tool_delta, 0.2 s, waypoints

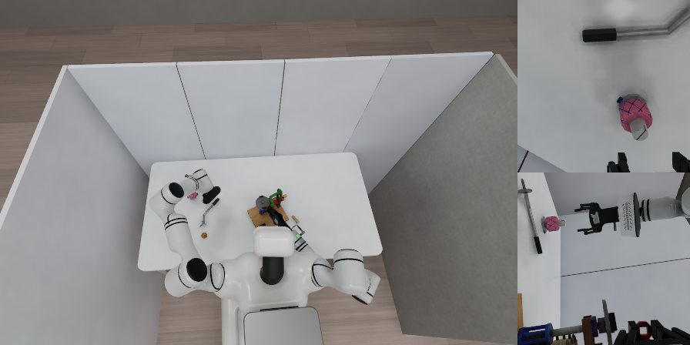R 61 1165 442, -63 -4 78, 10 -99 3, 19. L -339 1233 588, -38 86 33, -65 0 -76, 56. Camera 1356, 1 88 48, 100 -1 0

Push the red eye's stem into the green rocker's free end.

R496500500500499500513 L500499500501501499501
